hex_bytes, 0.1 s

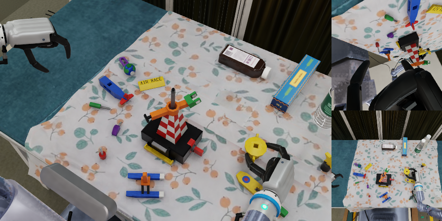R 231 767 409, -47 1 88, 88 0 47, 49, tips -36 61 130, -37 130 137, -33 84 80, -50 84 71, -68 90 65. L -282 657 611, 54 67 -51, 81 -25 53, 56, tips 47 53 130, 50 128 138, 39 83 80, 54 84 68, 70 91 59. Camera 822, 0 82 57, 100 0 0

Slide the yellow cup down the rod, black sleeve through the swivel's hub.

7FC7FE8007F8803802FFF80080080080080080080080080080080080080080080080080080080080080063F800800800800800800800800800800800800800800800
